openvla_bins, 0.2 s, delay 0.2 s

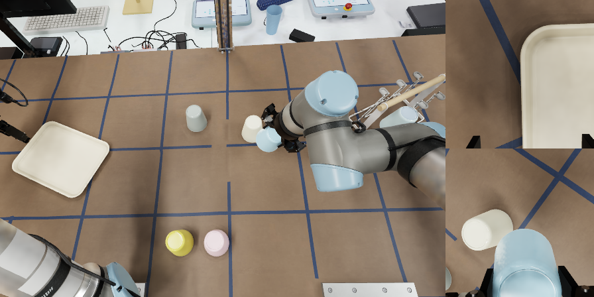R 147 -38 699, -11 16 98, 60 80 -7, 63. L -723 -41 861, 5 41 91, 92 34 -20, 87. Camera 795, -5 -41 -91

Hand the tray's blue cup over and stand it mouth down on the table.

142 146 123 117 128 118 65 128 128 128 128 128 128 255
